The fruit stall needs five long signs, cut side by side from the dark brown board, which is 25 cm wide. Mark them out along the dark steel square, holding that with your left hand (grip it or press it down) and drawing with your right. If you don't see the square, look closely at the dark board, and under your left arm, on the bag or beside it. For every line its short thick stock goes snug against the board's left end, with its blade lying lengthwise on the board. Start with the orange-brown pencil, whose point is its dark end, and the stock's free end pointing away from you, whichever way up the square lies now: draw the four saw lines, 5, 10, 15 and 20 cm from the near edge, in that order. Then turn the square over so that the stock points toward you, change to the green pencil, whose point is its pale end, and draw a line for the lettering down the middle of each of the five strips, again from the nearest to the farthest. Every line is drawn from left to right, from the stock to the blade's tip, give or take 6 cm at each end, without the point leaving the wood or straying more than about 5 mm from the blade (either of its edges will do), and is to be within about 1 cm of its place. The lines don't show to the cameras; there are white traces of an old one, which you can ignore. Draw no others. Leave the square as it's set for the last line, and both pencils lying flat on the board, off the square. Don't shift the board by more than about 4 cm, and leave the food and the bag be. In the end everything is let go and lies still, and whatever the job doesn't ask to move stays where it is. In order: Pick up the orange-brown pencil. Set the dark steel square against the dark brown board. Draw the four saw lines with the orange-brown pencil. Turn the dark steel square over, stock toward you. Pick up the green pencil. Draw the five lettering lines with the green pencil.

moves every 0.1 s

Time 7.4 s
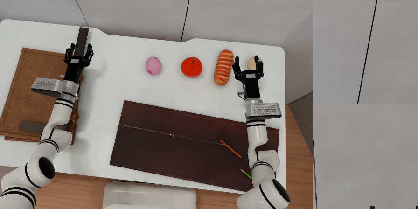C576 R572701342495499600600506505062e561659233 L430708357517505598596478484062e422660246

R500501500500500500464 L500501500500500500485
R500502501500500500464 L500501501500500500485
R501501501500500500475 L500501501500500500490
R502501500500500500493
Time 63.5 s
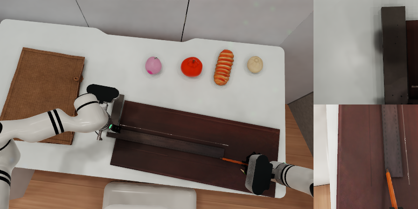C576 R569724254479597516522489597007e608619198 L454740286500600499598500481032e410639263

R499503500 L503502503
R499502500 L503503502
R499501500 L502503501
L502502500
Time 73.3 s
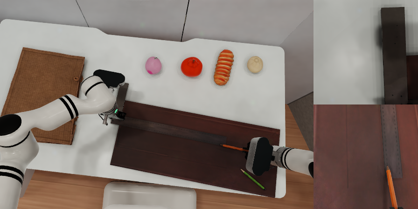C576 R572726266480596517524488596007e608612214 L458741298499600500598501480032e420638267

R482500501500501499493 L501499502
R460500504 L502499502
R444499507500498498493 L502499502
R429498511501496499493 L502499502
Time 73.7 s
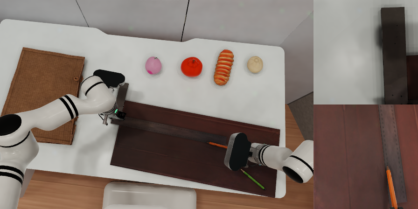C576 R556726268483597517529489595007e604617223 L458741298499600500598501480032e420638267

R424500512501496500493 L501499502
R421501512501496501493 L501499502
R420500513501496501493 L502499502
R420499513501497501493 L502499502
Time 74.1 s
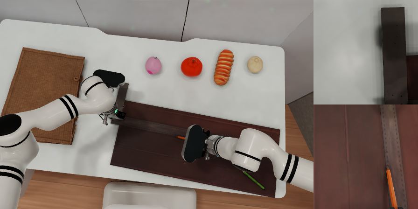C576 R527726274483597517527488596007e589629240 L458741298499600500598501480032e420638267

R421500513 L502499502
R420500512 L501499502
R421500512 L501499502
R432501509 L502499502
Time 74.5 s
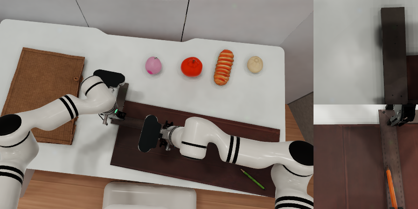C576 R498726281482597518526487596007e566636254 L458741298499600500598501480032e420638267

R444503506 L502499502
R467504502 L501499502
R483504500 L501499502
R495503500 L501499502
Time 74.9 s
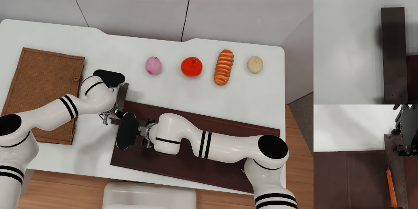C576 R486727283482597517525488596007e554637256 L458741298499600500598501480032e420638267

R498501500 L501499502
L501500501
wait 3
R500502501
R501503501
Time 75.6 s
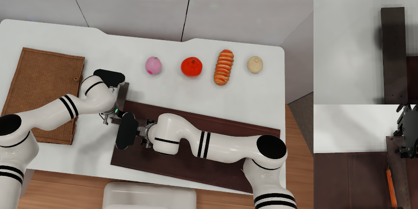C576 R486728282482597517525488596007e553637256 L458741298500600500598500480032e420638267

R502504501
R502505501
R501504501
R500503500
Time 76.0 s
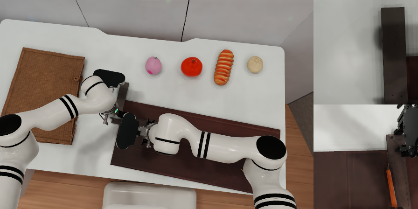C576 R486729283482597517525488596007e553638256 L458741298500600500598500480032e420638267

R500502500
hold
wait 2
R502501500
R504501500
